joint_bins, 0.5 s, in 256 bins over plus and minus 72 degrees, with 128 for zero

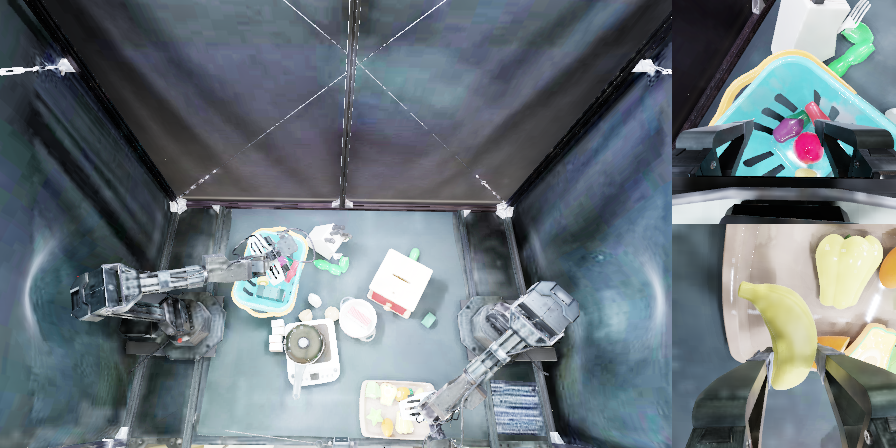R joints 42 4 27 -2 59 -55, -215 -216 65, 2 0 -100, -13 99 -1, 28. L joints 21 -18 45 37 39 -33, 194 193 139, 52 -29 -80, -78 -55 -30, 62. Camera -231 37 1233, 44 -1 -90, 1 -100 2

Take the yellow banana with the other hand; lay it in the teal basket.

106 115 117 118 134 115 0 133 110 126 94 130 125 237
